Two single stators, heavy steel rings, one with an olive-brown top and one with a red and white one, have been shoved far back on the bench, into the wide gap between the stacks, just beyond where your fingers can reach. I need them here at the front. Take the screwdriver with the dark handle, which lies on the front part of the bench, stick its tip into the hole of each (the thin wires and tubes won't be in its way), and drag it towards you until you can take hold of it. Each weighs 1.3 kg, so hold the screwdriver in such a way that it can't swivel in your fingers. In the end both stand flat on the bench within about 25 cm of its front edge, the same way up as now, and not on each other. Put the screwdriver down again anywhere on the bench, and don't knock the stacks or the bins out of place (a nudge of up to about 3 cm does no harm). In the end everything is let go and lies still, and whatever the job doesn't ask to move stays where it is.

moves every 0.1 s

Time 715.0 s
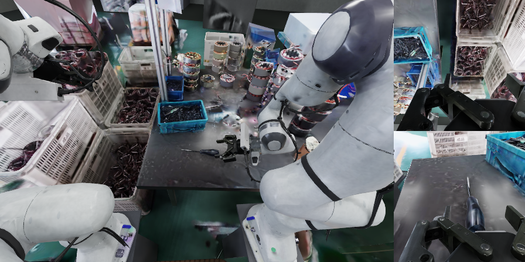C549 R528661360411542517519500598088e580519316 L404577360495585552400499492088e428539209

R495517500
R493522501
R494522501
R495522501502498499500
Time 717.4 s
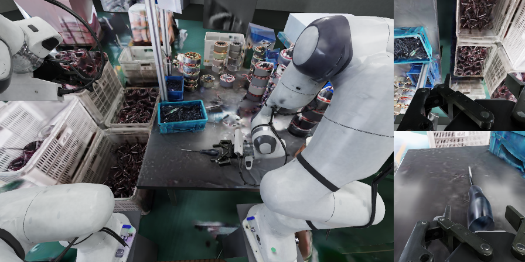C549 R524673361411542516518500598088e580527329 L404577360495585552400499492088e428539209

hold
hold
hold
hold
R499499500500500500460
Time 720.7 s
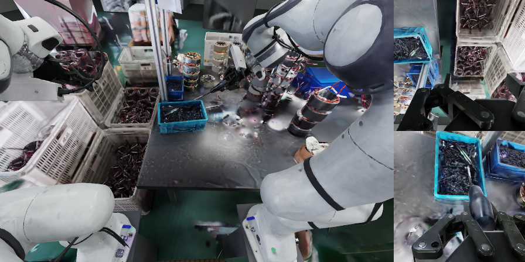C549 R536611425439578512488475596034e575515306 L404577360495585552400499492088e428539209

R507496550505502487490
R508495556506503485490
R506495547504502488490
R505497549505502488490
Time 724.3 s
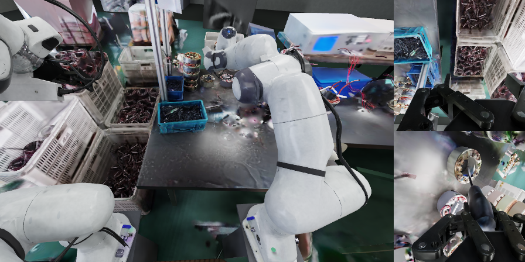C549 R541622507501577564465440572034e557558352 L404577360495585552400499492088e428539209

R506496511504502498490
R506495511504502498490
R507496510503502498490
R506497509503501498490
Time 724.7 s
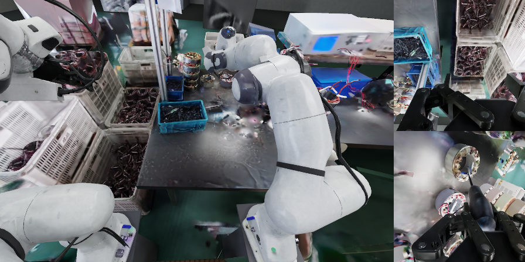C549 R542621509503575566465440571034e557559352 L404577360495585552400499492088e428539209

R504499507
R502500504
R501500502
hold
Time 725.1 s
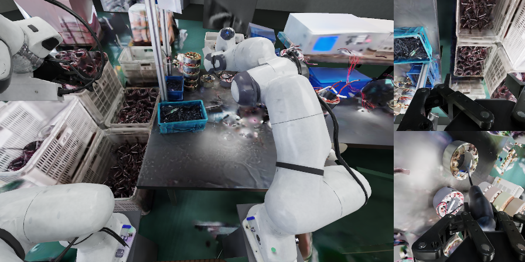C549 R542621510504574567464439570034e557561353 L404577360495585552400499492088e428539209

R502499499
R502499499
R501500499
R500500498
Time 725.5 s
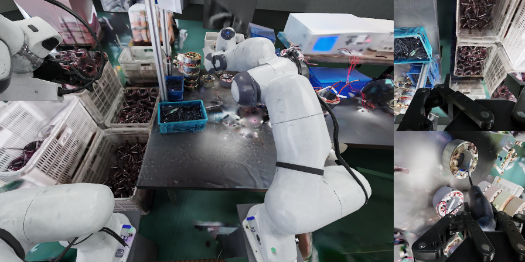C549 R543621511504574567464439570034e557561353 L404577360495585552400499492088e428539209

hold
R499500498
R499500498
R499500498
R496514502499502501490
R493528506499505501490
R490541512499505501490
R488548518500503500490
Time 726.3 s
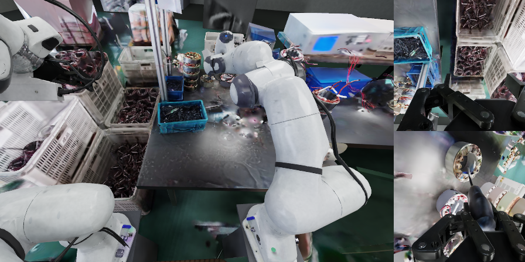C549 R542627511505575566468439572034e557565354 L404577360495585552400499492088e428539209

R490537518
R495527511
R499517504501502499490
R504505492499503498490
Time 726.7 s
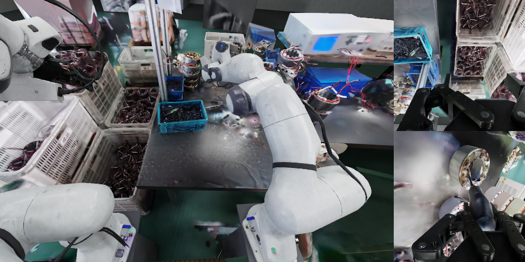C549 R540637514506575566468439572034e556573357 L404577360495585552400499492088e428539209

R507499482497505498490
R509496467494507497490
R512495453491509496490
R513496453491508496490
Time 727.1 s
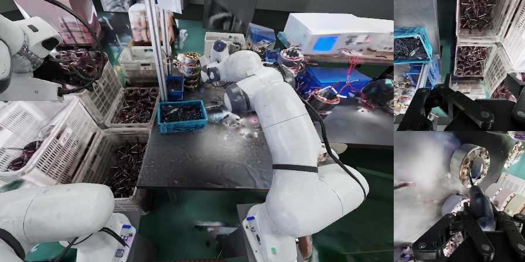C549 R540635511509575566469439573034e553570355 L404577360495585552400499492088e428539209

R516498445488508496490
R518500438487509496490
R519502435486510496490
R519503429485510496490
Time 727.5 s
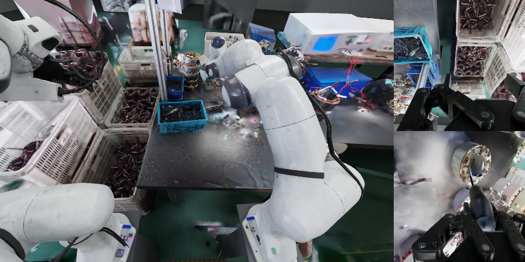C549 R542632502515577561473444578034e549559349 L404577360495585552400499492088e428539209

R519503426484510497490
R518504427484510497490
R518505425484510497490
R516505423484510497490
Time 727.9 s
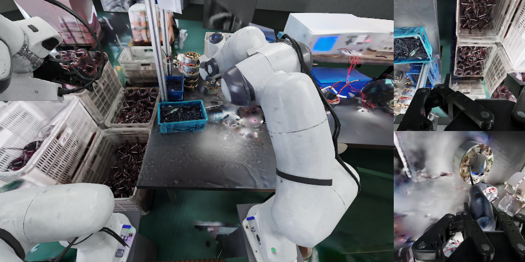C549 R544630487522583552479452585034e546547341 L404577360495585552400499492088e428539209

R515506426485509498490
R514507424486509498490
R513507424486508499490
R513507424487508499490
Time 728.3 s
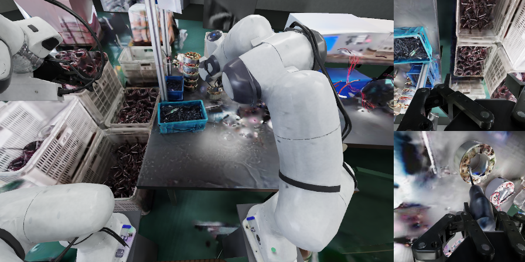C549 R546629473527586543484460590034e544539333 L404577360495585552400499492088e428539209

R512506422487508499490
R511505421488507500490
R510505422488507500490
R509505422488506500490
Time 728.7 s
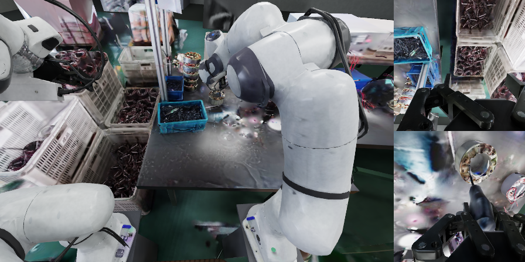C549 R547628458531588536489465593034e545531324 L404577360495585552400499492088e428539209

R508505421488506501490
R507505423488506501490
R506505422488506501490
R506505422488505501490
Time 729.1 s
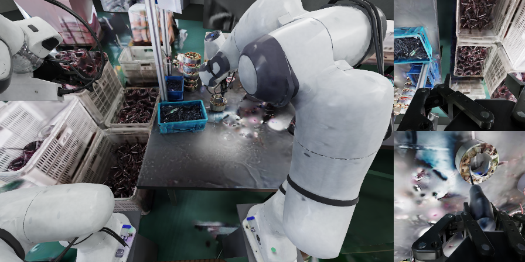C549 R548628445533589530493470595034e548526317 L404577360495585552400499492088e428539209

R505505424488505502490
R505505423488504502490
R504504423489504502490
R504504425489503502490
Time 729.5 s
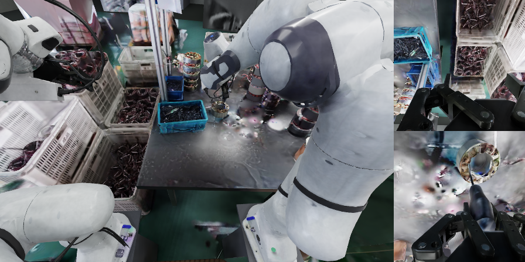C549 R549628429535591523497477597034e554519309 L404577360495585552400499492088e428539209

R503504424489503503490
R502504423488503503490
R502504426488503503490
R501504425488502503490
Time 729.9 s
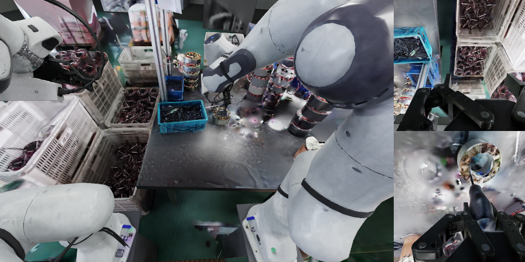C549 R549627415536592516500483599034e563515303 L404577360495585552400499492088e428539209

R500504424488501503490
R499504427488501503490
R498504425488501503490
R498504425488500503490
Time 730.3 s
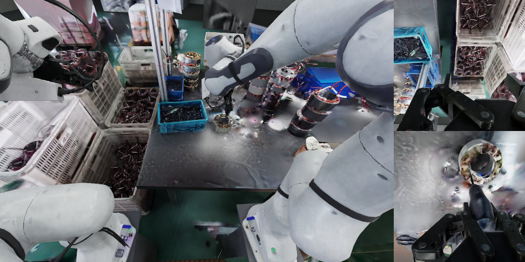C549 R549627402536593509501490599034e571513298 L404577360495585552400499492088e428539209

R499503427489500503490
R499503427489499503490
R500503426489499503490
R501502430490499503490
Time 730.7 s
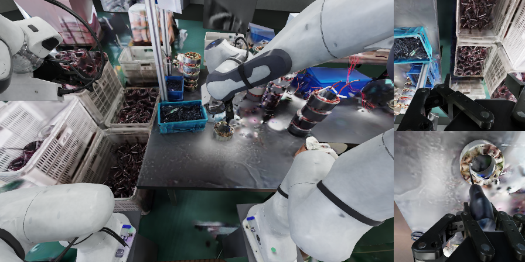C549 R548628386536593502501498600034e580512292 L404577360495585552400499492088e428539209

R502502430490499503490
R503502429489499503490
R503502433490498502490
R503502432490498502490
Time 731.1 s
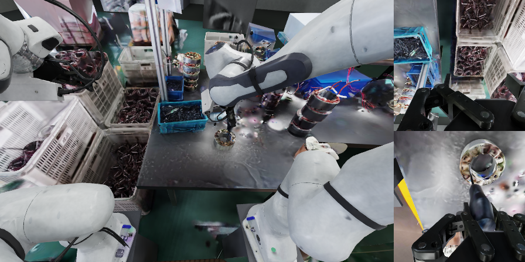C549 R548628373536593497500503600034e588512287 L404577360495585552400499492088e428539209

R503503431489498503490
R503503436490499503490
R503503441490499503490
R502503451491500503490
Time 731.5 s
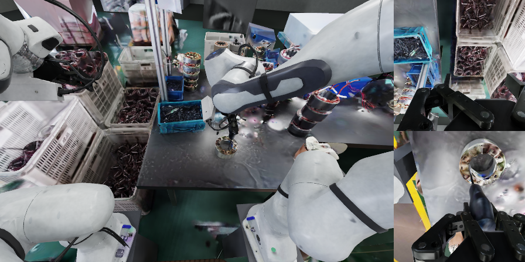C549 R549628362537593494497507600034e594513283 L404577360495585552400499492088e428539209

R501502458492500503490
R500496471492501503490
R500490480493501503490
R500468488493502503490
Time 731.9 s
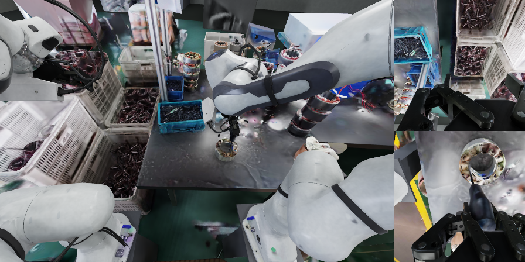C549 R549627360537593493497508600034e596513281 L404577360495585552400499492088e428539209

R499446494493501503490
R498429497493500504490
R496420499494499505490
R496442494494499505490
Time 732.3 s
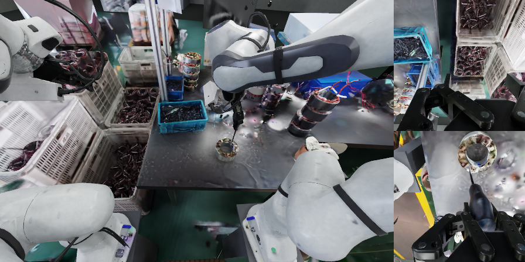C549 R550608363537592492499509600034e598514279 L404577360495585552400499492088e428539209

R495467490494499505490
R496489486494499504490
R496501484493498504490
R496502483493498503490
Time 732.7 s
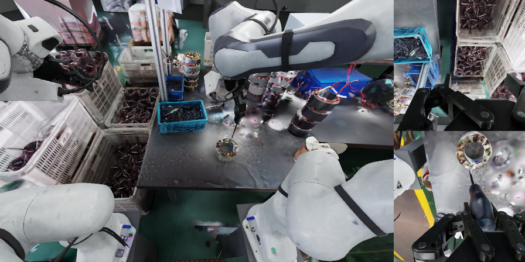C549 R550602364536593492499508600034e599514278 L404577360495585552400499492088e428539209

R496502484493498503490
R497502487495499503490
R499501492497499502490
R500501495
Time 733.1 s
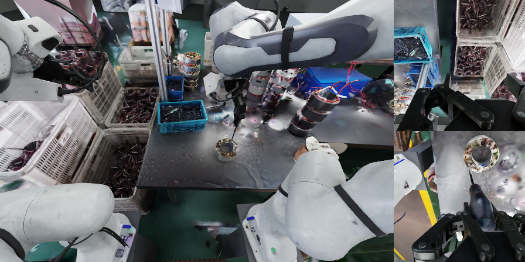C549 R549602361534593488498514599034e599514277 L404577360495585552400499492088e428539209

R501501497
R500500498
hold
hold
hold
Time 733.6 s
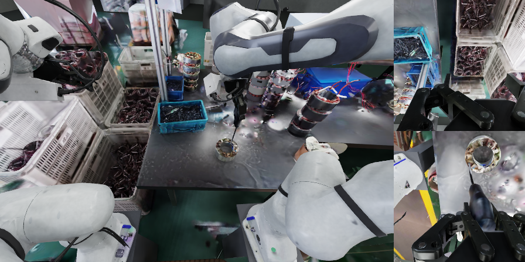C549 R549603360534593487497515599034e599514277 L404577360495585552400499492088e428539209

hold
hold
hold
hold
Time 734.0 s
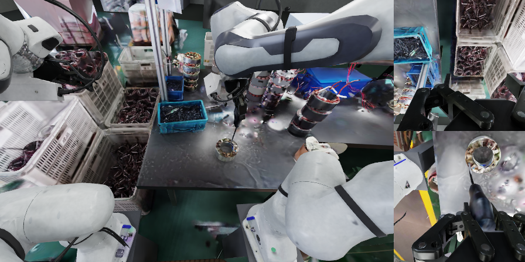C549 R549602360534593487497514599034e599514276 L404577360495585552400499492088e428539209

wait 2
R499499505501501500490e497499501
R498496519504502500490e489497504
R496491540508503499490e477494508
R494484567513504498490e462491516
R493479595518505496490e444489528
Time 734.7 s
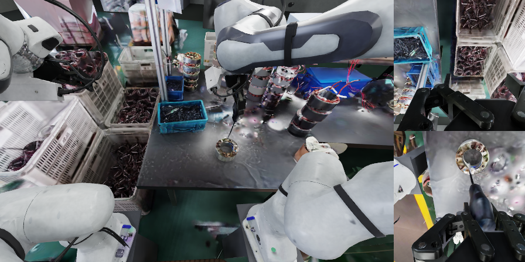C549 R548599368529595494500506600034e596514277 L404577360495585552400499492088e428539209

R494477621521505493490e428489542
R495480640522504491490e417493558
R496489610515502490490e431496553
R497494619515501489490e431504565
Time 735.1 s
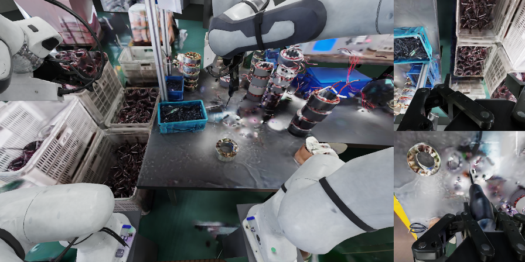C549 R547592396530595511505487599034e583511283 L404577360495585552400499492088e428539209

R499498633517499489490e434513576
R500498607514498491490e449513562
R505503621515498491490e451523573
R509511633516496491490e456533584
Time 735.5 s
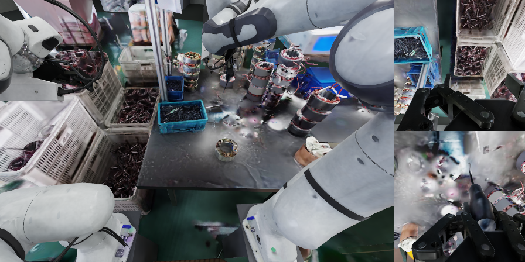C549 R547591430535590527505470595034e569514301 L404577360495585552400499492088e428539209

R506509607513496492490e466530569
R512520617513495492490e471541580
R517531624514494492490e479552586
R513526599511495494490e485544570
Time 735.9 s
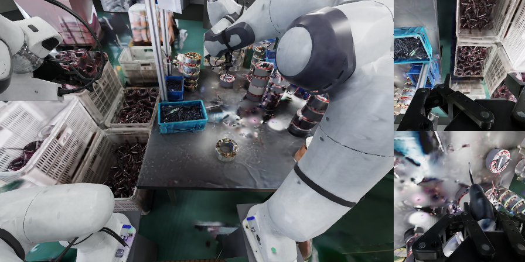C549 R552595460536584541501456590034e563522319 L404577360495585552400499492088e428539209

R520536603511494495490e493555575
R526543604511494495490e501563576
R534548607513493496490e509572577
R541555602512493498490e516578574
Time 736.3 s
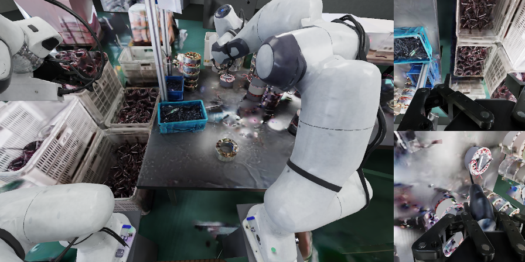C549 R561605485535579551498446584034e564535337 L404577360495585552400499492088e428539209

R543557590511494498490e520579565
R538552574510495498490e520573554
R528542557508495498490e516562541
R514529541506496498490e510548528
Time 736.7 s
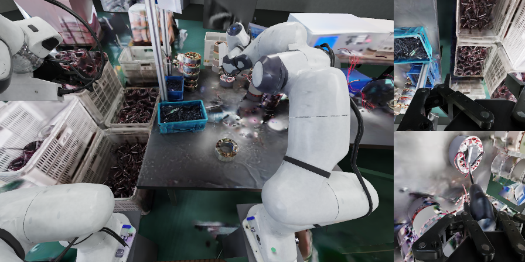C549 R576618504532574559497439579034e570551350 L404577360495585552400499492088e428539209

R502517527504496497490e503534518
R494510518502496497490
R491508512501496496490
R491510510501497496490
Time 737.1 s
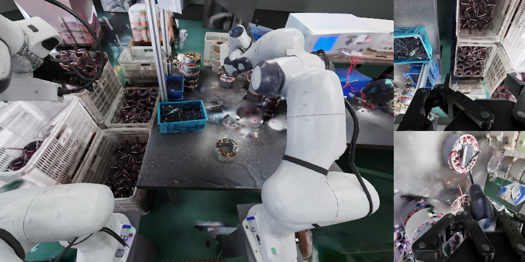C549 R577618507531573561497437577034e572555353 L404577360495585552400499492088e428539209

R494512508500497496490
R494514508500497496490
R495513507500498497490
R496510506500498497490
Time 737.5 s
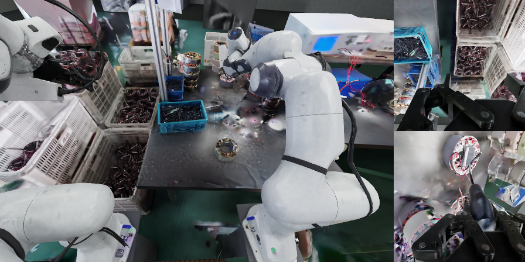C549 R576621508532573561494437578034e571557354 L404577360495585552400499492088e428539209

R497504505
R498499503
R500496501
R501496499
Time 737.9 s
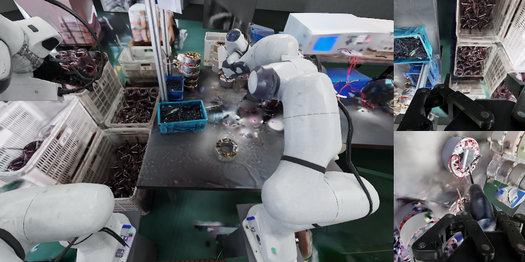C549 R575622510532572562492437577034e571559355 L404577360495585552400499492088e428539209

R502498497
R502500497
R502500497
R502500497
R502500497
R501500497
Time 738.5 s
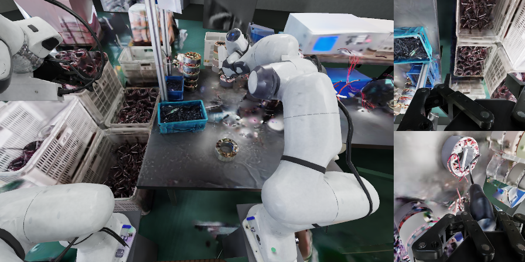C549 R575621510532572562492437577034e571559355 L404577360495585552400499492088e428539209

R501500497
R500500497
R499500497
R499500497
R499513505
R499525513
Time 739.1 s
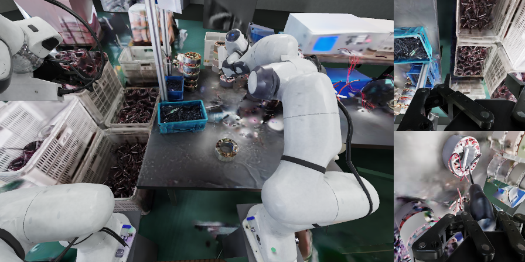C549 R575622510532572562492437577034e571559355 L404577360495585552400499492088e428539209

R499526515
R498535523
R497540528
R497532527
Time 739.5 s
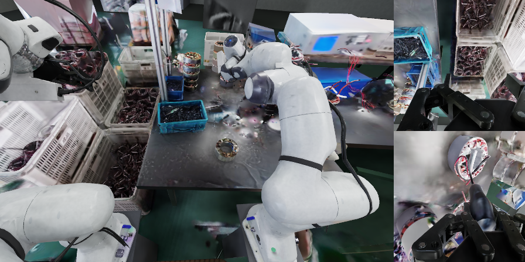C549 R576630511534573560492439579034e570566357 L404577360495585552400499492088e428539209

R496527519502500502490
R496521510502500503490
R498511496500500503490
R500501486499500503490
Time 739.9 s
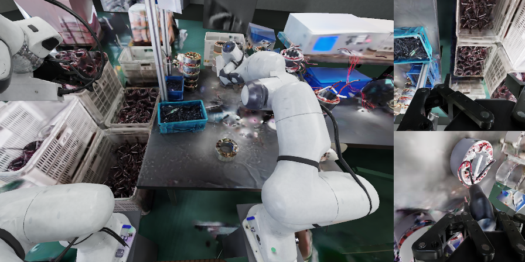C549 R575637514534572560491439578034e570573359 L404577360495585552400499492088e428539209

R502498471495501503490
R503496457492501502490
R503498457492502502490
R503500449490502502490
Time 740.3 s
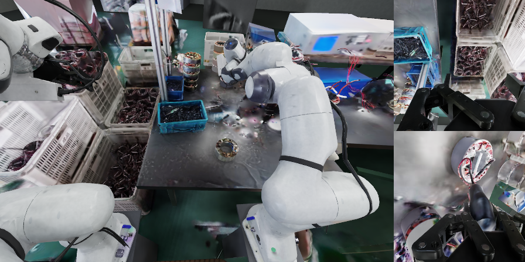C549 R576633508533574558490441580034e571563356 L404577360495585552400499492088e428539209

R503502443489502501490
R503504440488502501490
R503504436487501500490
R503504432486501500490
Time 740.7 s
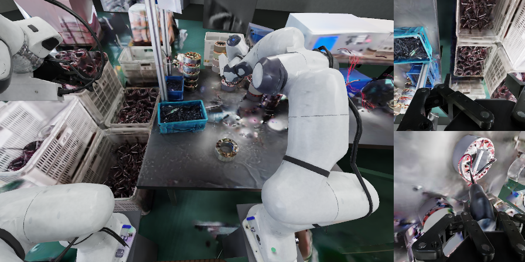C549 R578631496534578552491447585034e571550350 L404577360495585552400499492088e428539209

R502505433485501500490
R501506432485500500490
R501507431485500500490
R501508434486500501490
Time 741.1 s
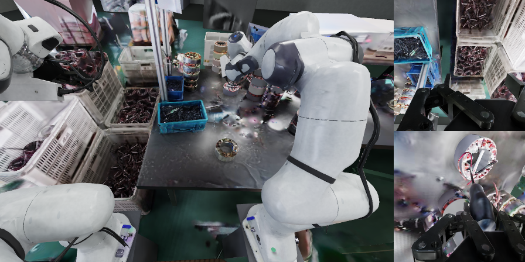C549 R579629482536582544491456589034e571539342 L404577360495585552400499492088e428539209

R502508433486500501490
R501508433487499501490
R501508433488499502490
R501508432488499502490
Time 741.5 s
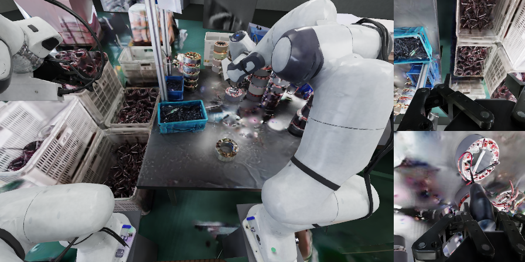C549 R580628468537585538491463593034e572531334 L404577360495585552400499492088e428539209

R501507431489500502490
R501507432489500502490
R501506432489500502490
R500505432489500502490
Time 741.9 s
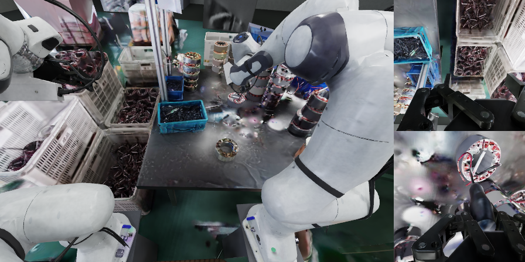C549 R582628452538587532491470595034e573524324 L404577360495585552400499492088e428539209

R500504433490500502490
R500504434490500503490
R500503434490500503490
R500502436490499503490
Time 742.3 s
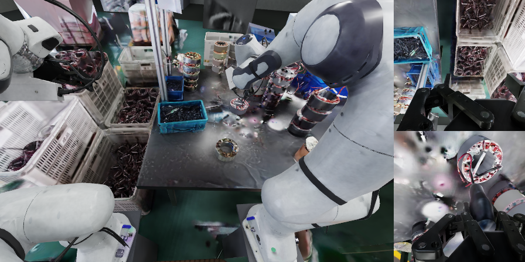C549 R583628439538589526491475596034e574519316 L404577360495585552400499492088e428539209

R500502436490499502490
R500501436491500502490
R500501437491500502490
R500500437491500502490
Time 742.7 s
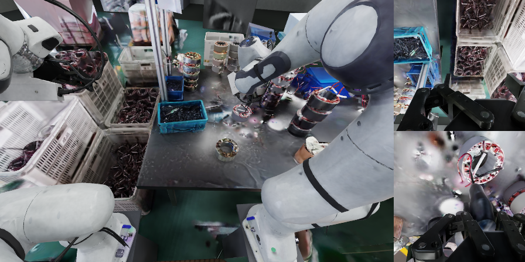C549 R585629422538590520491483598034e575515305 L404577360495585552400499492088e428539209

R501500438490500502490
R501499440491500502490
R500499440491500502490
R500498440491500501490
